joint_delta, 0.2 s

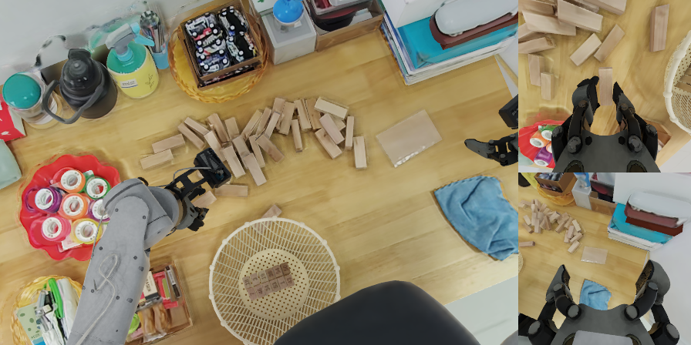R joints -108 -66 139 -120 -35 -37 63, 350 -453 228, 80 21 -56, 26 -96 2, 121. L joints 42 -68 -37 -77 48 -39 -64, 449 72 59, 9 -37 -93, -97 -23 0, 22. Camera 209 49 1275, 20 -9 -98, -41 -91 0

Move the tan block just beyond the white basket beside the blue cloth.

L500502500498499500498486
